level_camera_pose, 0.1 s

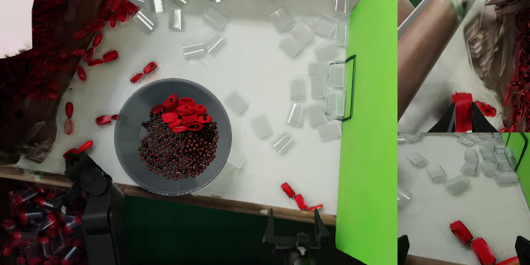R 221 1220 -121, 1 38 93, 100 -2 0, 100. L -313 1268 8, -63 61 49, -35 -78 52, 14. Camera 1298, 0 100 6, 100 0 0
R555805220501538593600498500100 L422817252437561549465422552014

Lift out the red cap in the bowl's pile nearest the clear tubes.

R555805220501538593600498500099 L422817252437561548466423553007
